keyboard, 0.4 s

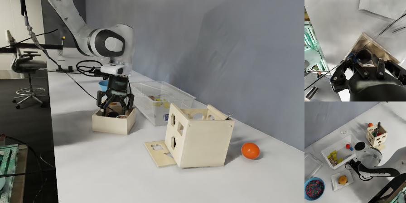R -137 322 759, -11 98 -16, 89 17 43, 73. Camera 356, 2 31 95, 100 -5 0

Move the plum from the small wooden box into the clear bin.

> x40
